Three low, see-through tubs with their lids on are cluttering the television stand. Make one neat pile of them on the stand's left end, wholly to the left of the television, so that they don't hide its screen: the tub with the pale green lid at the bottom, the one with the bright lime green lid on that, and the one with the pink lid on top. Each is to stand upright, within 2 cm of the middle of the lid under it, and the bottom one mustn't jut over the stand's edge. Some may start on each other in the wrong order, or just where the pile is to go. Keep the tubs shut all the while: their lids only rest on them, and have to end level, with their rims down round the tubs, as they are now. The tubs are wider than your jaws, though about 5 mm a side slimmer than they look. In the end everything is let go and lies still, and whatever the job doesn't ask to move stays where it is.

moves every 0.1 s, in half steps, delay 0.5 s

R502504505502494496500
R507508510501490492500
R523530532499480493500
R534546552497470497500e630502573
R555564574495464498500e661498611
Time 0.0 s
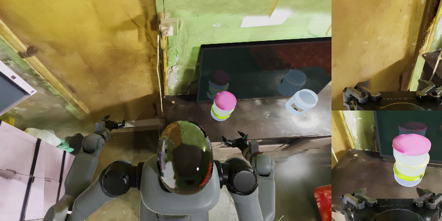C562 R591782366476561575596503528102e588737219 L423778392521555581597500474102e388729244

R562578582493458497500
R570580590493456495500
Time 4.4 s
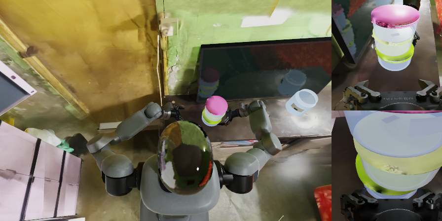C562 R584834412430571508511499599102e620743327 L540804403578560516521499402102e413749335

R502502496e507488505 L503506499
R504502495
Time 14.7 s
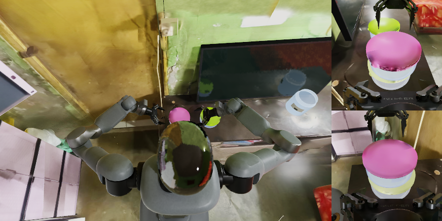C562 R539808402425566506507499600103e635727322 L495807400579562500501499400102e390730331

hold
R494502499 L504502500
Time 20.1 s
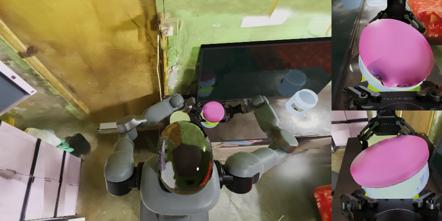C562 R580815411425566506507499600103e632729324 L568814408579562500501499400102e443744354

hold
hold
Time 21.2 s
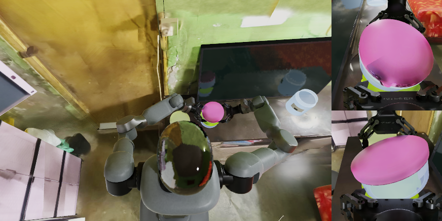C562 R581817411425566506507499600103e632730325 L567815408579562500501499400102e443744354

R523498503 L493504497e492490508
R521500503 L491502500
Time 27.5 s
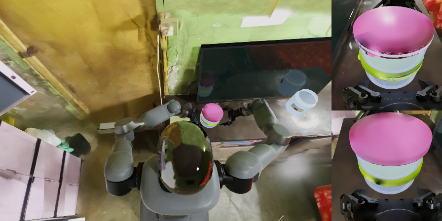C562 R586831411430571506508499600103e628730332 L563829407575566505508498400102e442746352

R486490498 L510488498
R486470498 L510468498
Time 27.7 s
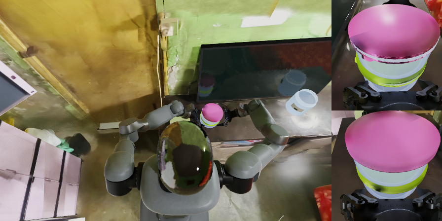C562 R582833411430571506508500600103e627731332 L566831407574567505509498400102e446746352

R486452498 L510450498
R487440501 L511436500
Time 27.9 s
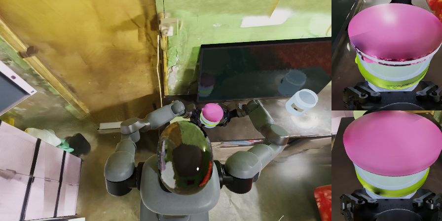C562 R582833411431572506509500600103e627731331 L567832407574567506509498400102e447746352

R487440501 L511434500
R487456501 L511450500e485478515
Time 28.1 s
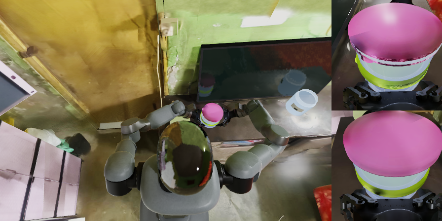C562 R581833411431572506509500600103e628730331 L567832407574568505509498400102e447746352

R488472501 L513466501e492480514
R487486499 L511480500
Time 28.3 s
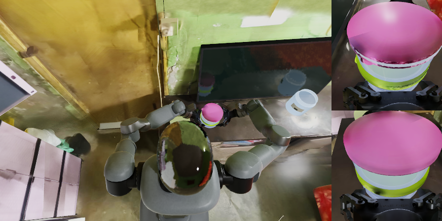C562 R581830410431572506509500600103e630728330 L567829407573568505509498400102e446745353

R487490499 L509484500
R486492498 L509486500
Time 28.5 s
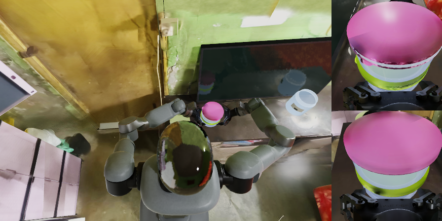C562 R581825410431572506509500600103e632726328 L567824407573568505509498400102e444744354

R486492498 L509488500
R487492499 L509488500
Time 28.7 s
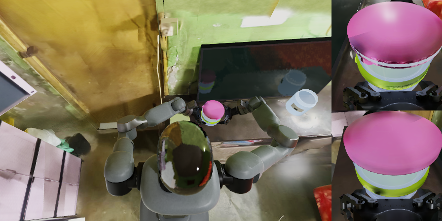C562 R581822411431572506509500600103e633725327 L567821407573568505509498400102e443742355

R487492501 L509488500
R487492501 L509488500
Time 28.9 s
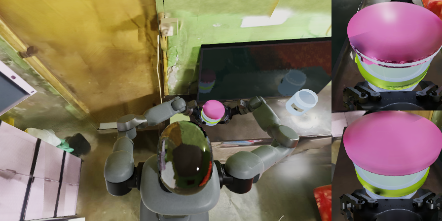C562 R581822411431572506509500600103e633724327 L567821407573568505509498400102e443742355

R487492499 L509488500
R483490499 L504484500
R477486498 L501482498
R458474497 L481468498
R441462496 L467456496
R424450495 L450444495
R418444492 L444438493
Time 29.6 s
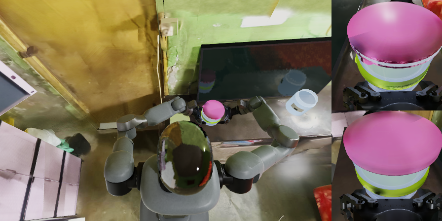C562 R581822411431572506509500600103e633724327 L567821407573568505509498400102e442742355

R412450492 L440444491
R411458489 L437452490e427466492
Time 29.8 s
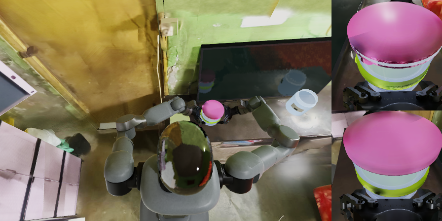C562 R579821410431572506509501600103e634724327 L564820407573568505509498400102e439741355

R406470485 L432464485e425468486
R404476484e492518499 L430470484
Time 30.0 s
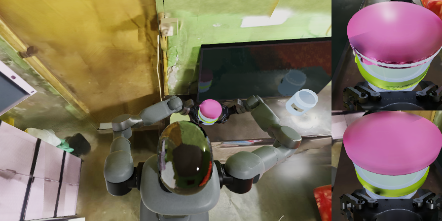C562 R573817410431572506509501600103e635722325 L558816406573568506509498400102e433740354

R401480480e488526501 L429478482
R399482481 L427478481
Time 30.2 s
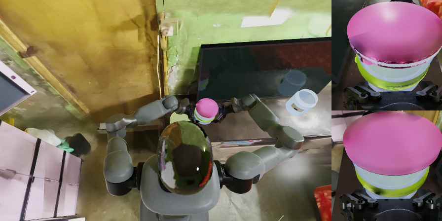C562 R565813410431572506509500600103e636721325 L551811406573568506510498400102e425737353

R401482480 L427480481
R401482480 L429480482
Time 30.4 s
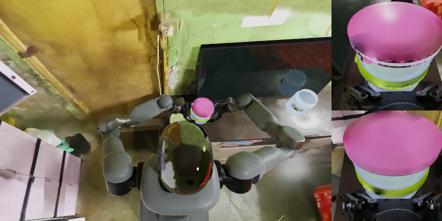C562 R557810409431572507510500600103e636721325 L543809405573568506510498400102e418735352

R411496483 L437494483
R419510486 L447508487
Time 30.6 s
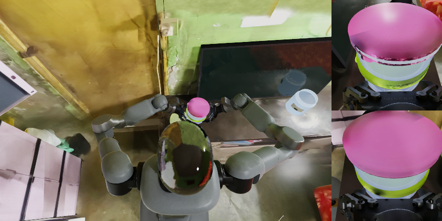C562 R549809408431572506509500600103e635723325 L534807404573568506510498400102e411732349

R442528487e472536509 L468524488
R461538489e474538504 L486534492
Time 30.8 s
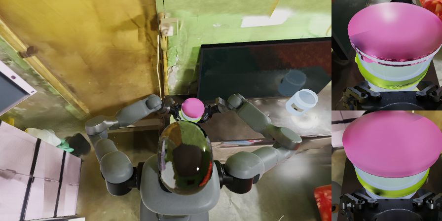C562 R540808407431572507509500600103e634725326 L526806403573568506510498400102e404730346

R475532491 L502530495
R483520495 L509520495
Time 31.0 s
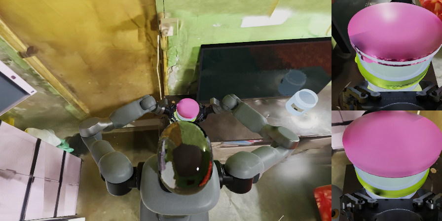C562 R532808406431572507509499600103e632727327 L518806402573568506510499400102e399728342

R486508496 L512506497
R487502494 L512500497
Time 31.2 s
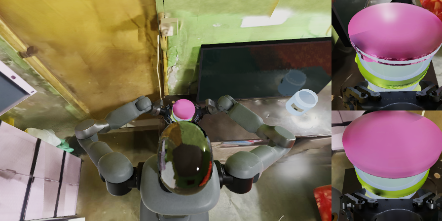C562 R527811405431572507509499600103e630730328 L513809401573568506510499400102e397728340

R489498495 L512494497
R487498494 L513494495
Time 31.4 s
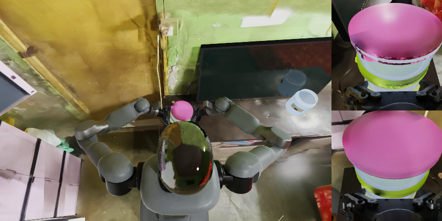C562 R526815405431572506509500600103e628732329 L512814401573568506510498400102e397729340

R487498494 L513494495
R487496494 L513494495
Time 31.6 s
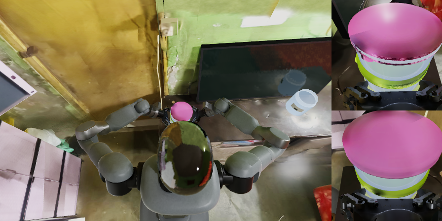C562 R526817405431572506509500600103e627733329 L511815401573568506510498400102e397730340

R488496493 L513494495
R488496493 L513494495
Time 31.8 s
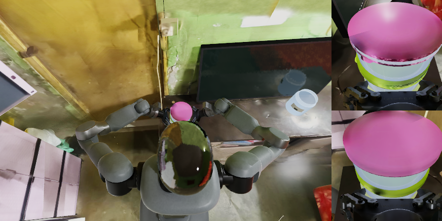C562 R526817405431572506509499600103e627733329 L512815401573568506510498400102e397730340

R488496493 L513494495
R488496493 L513494495
R490496493 L511494496
R492498494 L511494496
R502496496 L500494496
R511496496 L490494498
R532484497 L468484494
R554474497 L448474494
R575456498 L429458493
R583442495 L422448488
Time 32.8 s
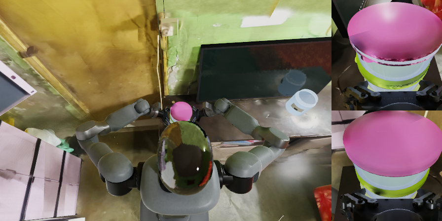C562 R526817405430571506508499600103e627733329 L512815401574567506509498400102e397730340

R586452499 L421454491
R580466503 L430462495
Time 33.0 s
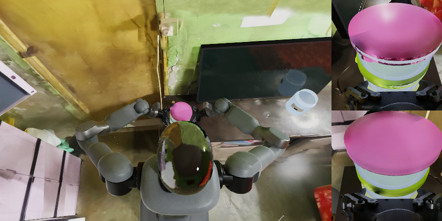C562 R528816404430571505507500600103e629732328 L509815400574567505509498400102e395729338

R551484503e512494479 L459474499e479490473
R532492507e504504486 L478484501e490500483
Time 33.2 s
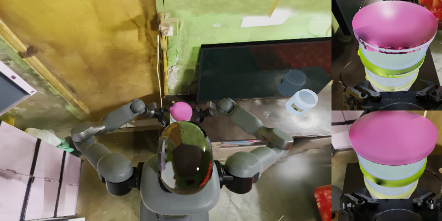C562 R535813403430571505507501600103e632729325 L502811399574567505509498400102e391725335

R511498500 L495494498
L496498498
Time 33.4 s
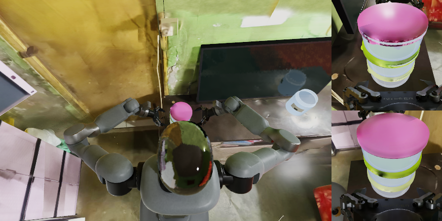C562 R544808402430571505507500600103e636725322 L493807398574567505509498400102e386722331

hold
hold
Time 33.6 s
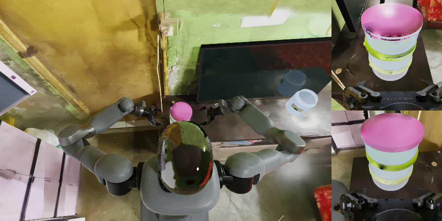C562 R550806403430571505507500600103e637724320 L488804399574567506509499400102e384720329

hold
hold
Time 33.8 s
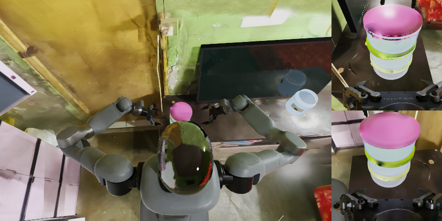C562 R551806403430571505508500600103e637724319 L487804398574567505509498400102e383720328

hold
hold
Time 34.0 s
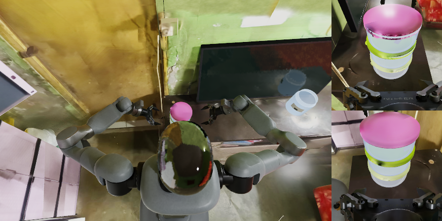C562 R551806403430571505508500600103e637724319 L487804398574567505509498400102e383720328

hold
hold
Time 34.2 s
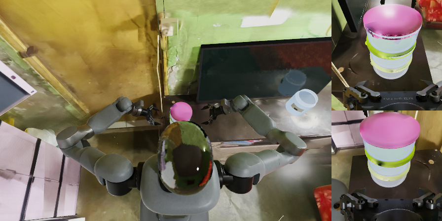C562 R551806403430571505508500600103e637724319 L487804398574567505509498400102e383720328

hold
hold
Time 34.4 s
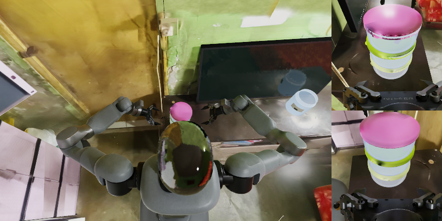C562 R551805403430571506508500600103e637724319 L487804398574567505509498400102e383720328

hold
hold
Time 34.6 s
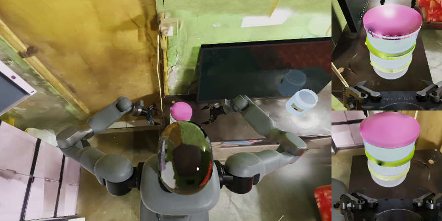C562 R551805403430571506508500600103e638724319 L487804398574567505509498400102e383720328

hold
hold
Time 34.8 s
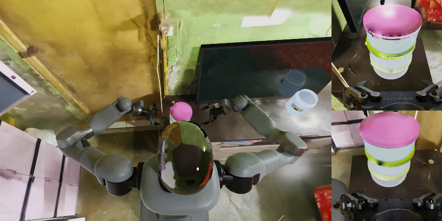C562 R551805403430571506508500600103e638724319 L487804398574567505509498400102e383720328

hold
hold
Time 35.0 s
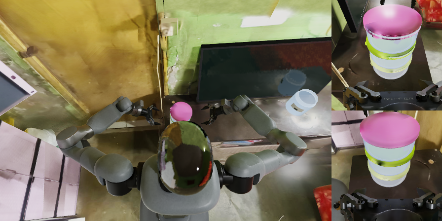C562 R551805403430571506508500600103e638724319 L487804398574567505509498400102e383720328

done
